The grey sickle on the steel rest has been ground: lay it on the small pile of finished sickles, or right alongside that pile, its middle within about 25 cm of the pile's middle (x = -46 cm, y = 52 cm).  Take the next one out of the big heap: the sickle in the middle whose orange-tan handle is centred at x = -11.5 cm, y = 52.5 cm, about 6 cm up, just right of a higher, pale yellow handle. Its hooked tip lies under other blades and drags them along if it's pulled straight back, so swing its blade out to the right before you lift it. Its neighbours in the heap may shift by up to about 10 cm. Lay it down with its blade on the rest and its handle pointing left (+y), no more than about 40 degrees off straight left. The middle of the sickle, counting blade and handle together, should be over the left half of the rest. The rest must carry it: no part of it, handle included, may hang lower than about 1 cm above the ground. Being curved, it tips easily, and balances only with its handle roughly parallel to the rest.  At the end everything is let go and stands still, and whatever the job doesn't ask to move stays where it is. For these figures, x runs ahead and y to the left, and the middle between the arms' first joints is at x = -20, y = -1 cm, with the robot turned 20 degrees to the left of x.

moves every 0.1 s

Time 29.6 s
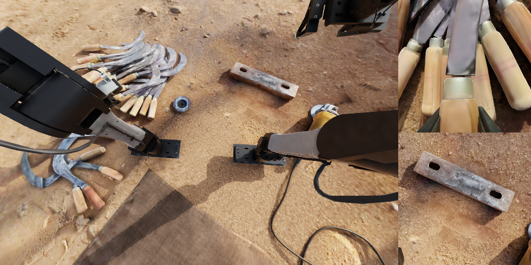C574 R575570334504589545600498493099 L402632326513587548569527433027

L533494494503515492490
L533494494503515492490
L533494494503515492490
L531495495503515492490
L529497496503514493490
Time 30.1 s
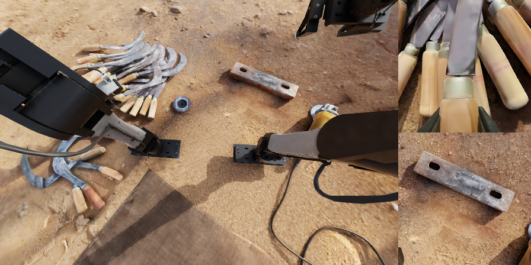C574 R575570334504589545600498493099 L404631325515587548567527431027

L526498497502512493490
L523499498502511494490
L521499498502510494490
L519499498501509495490
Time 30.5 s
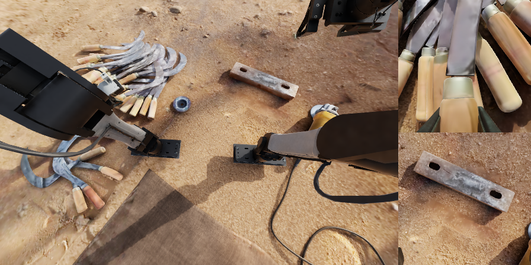C574 R575570334504589545600498493099 L405631324517586548566526429027

L518500499501509495490
L517500499501509496490
L517500499501509496490
L516500499501508496490
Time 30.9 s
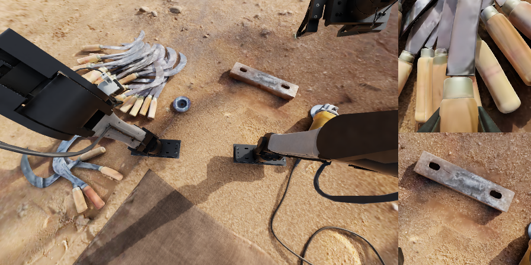C574 R575570334504589545600498493099 L406631324518586548566526429027

L516500499501508496490
L516500499501508496490
L508501499500504498490
L489500501499495502490
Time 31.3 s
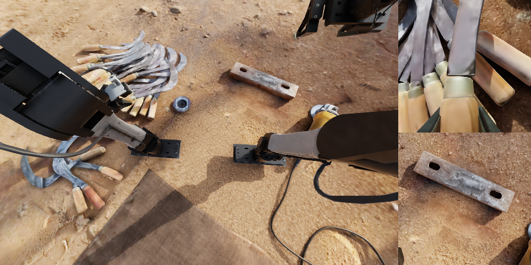C574 R575570334504589545600498493099 L417631323534583544554522418027

L475499506500490505490
L473499507500488506490
L474499507500489506490
L476499507500490505490
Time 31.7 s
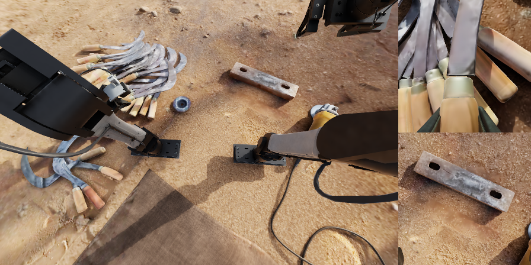C574 R575570334504589545600498493099 L415631323531583546555524420027

L481499506499492504490
L487500504499493503490
L493501502499495501490
L497502500498497500490
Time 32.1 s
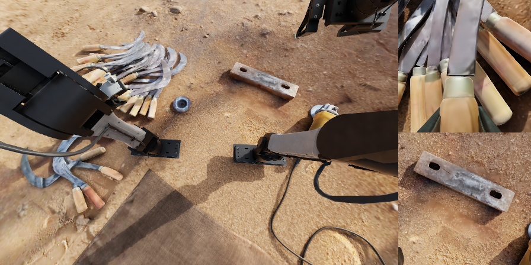C574 R575570334504589545600498493099 L411630325526584548559526424027

L500502499
L501501498
L501501498
L500501498
L501501498
L500501498
L500501498
L500501498
L500501498
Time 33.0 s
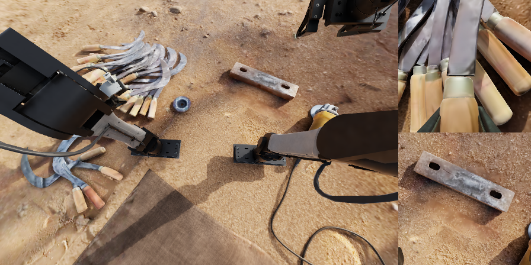C574 R575570334504589545600498493099 L411630325525584548560525424027

R500500500500500500460 L510495502500503499490
R500500500500500500460 L519490507502505497490
R500500500500500500475 L530483512504508496490
L541477515506511494490
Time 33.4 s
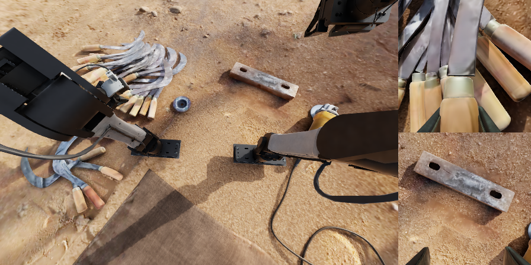C574 R575570334504589545600498493057 L414629327527584546558524422027

L547473517508513492490
L536476515508509492490
R499503501500498500500 L536476518510509491490
R498506502500496500500 L539473522512510490490
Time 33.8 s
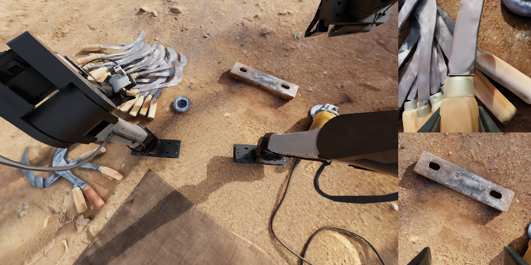C574 R575571334504589545600498494056 L424626329534585541551521416027

R497508503501495501500 L547470527514512489490
R497506504501495501500 L540471524514510489490
R496507506503492501500 L541471524514510488490
R495509508504490501500 L543472526514511487490
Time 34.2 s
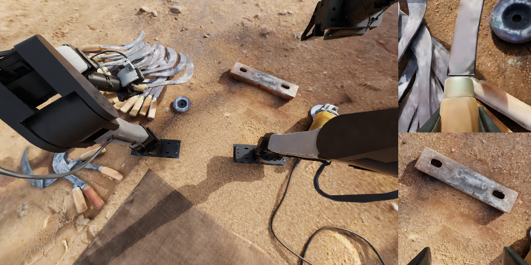C574 R575574335502590544600499498056 L434624333541582539543520412027

R494514508504488501500 L549470529514513487490
R494509508504489501500 L541472525515511488490
R493508509505489501500 L540472526515510487490
R493508510506488501500 L542473528515511487490
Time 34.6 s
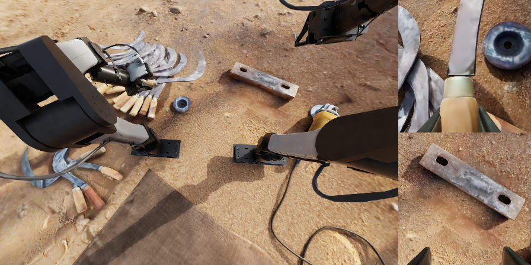C574 R574578336497589545600500507056 L444621337548580536535520408027

R492512509505486501500 L549472531515513487490
R494508508505489501500 L542473527514512487490
R493507509505488501500 L542476526513512487490
R493509509505488501500 L544479527512512487490
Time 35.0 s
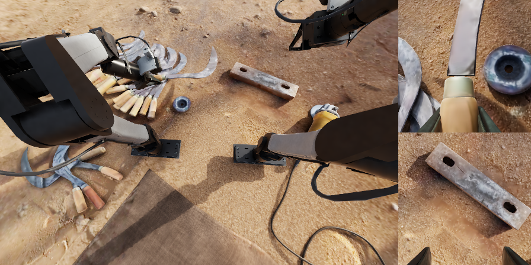C574 R573583338492589545599501516056 L454619342554577533526522406027

R492513509505486501500 L550480531512514487490
R493509507504489501500 L542479526512513488490
R493508508505488501500 L541479526512512487490
R492509509505488502500 L544479527512513487490
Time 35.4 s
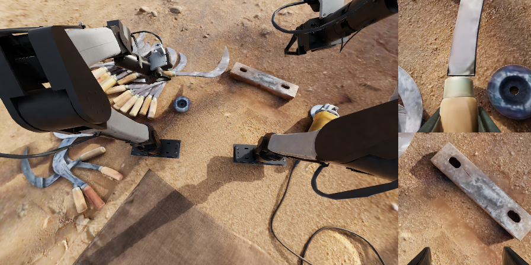C574 R571586340487588546597500526056 L465620347559576528517522404027

R492515509504486502500 L551480530512515487490
R493511508503489502500 L545480525511514488490
R493512509504488502500 L544480524511514487490
R492513510504488503500 L545480524511515487490
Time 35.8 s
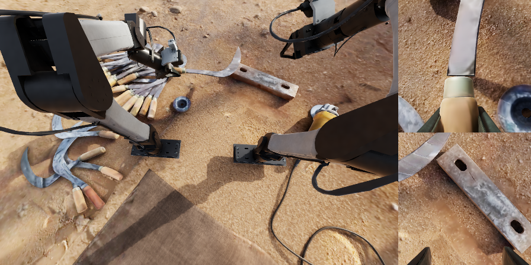C574 R570590341482587547594500535056 L475621353562575522507522403027

R492518509503486503500 L552481528511517487490
R493514508502489503500 L546480522510515487490
R493513508503488502500 L546481520510515486490
R492514508503487503500 L547481521509515486490
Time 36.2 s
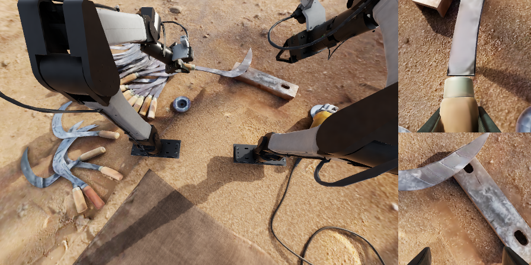C574 R569594343477586545590501544056 L485622358565575515496523403027

R491517508503486503500 L553483525509517486490
R492514507502489503500 L547482520509515486490
R491514507503489503500 L547483517508515486490
R491514507503488503500 L547484516508516486490
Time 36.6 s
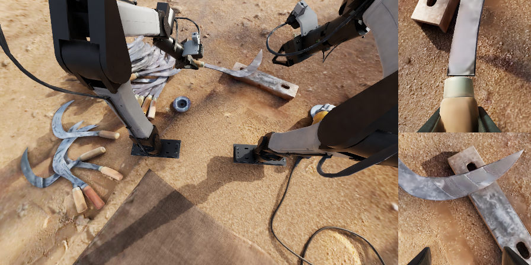C574 R568598345472585544585500553056 L495623364566574510487525404027

R490517508503486503500 L554486521508518485490
R491515506502488503500 L546486514507517486490
R491514506502488504500 L546487510505518486490
R490514506503488504500 L547487510505518486490
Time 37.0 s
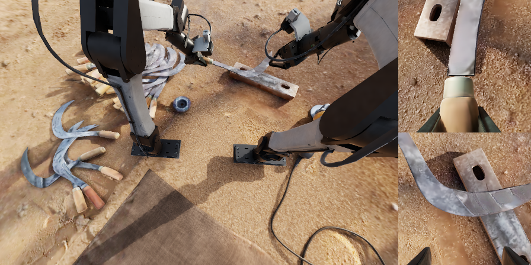C574 R567603347467585542579500561056 L506626370568574504477526406027

R490517506502487504500 L551488513505519485490
R491515504502489504500 L545488508504517485490
R491513503502489504500 L540489503503516486490
R491510503502490504500 L535487501503515486490
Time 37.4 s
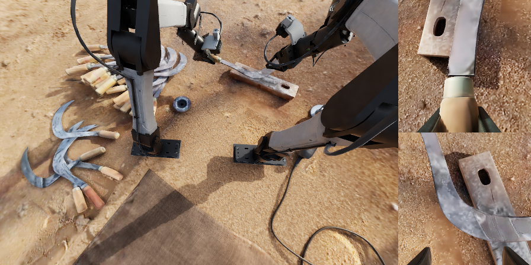C574 R566607348463584540573500568056 L515628375568573497467527410027

R491510502501491504500 L534486503503514486490
R492510502501492504500 L533485501503514486490
R492508501501493504500 L530485498502513486490
R492507500500494504500 L527485497501512486490
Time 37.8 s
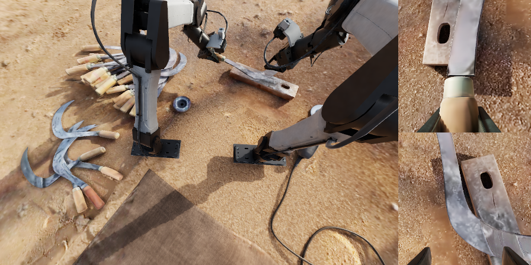C574 R565608350460583539569499572056 L520629378568573494461529412027

R492507499500495504500 L525485497501511486490
R492508499499495504500 L525485497501510486490
R492507499500496504500 L525485496501510486490
R492508499499496504500 L526485496501510486490
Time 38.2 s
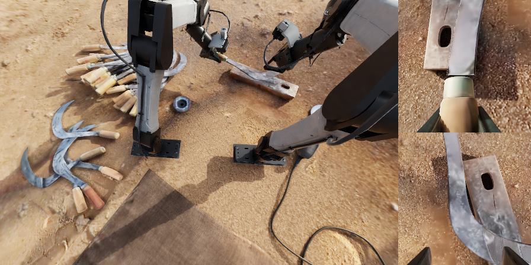C574 R565610350460583539568499574056 L522630379568573492459528413027

R493506498499496504500 L523484496501509485490
R493505498499497504500 L520483495500508485490
R493504498499497504500 L518483494500508486490
R493503498499498504500 L517482494501508486490
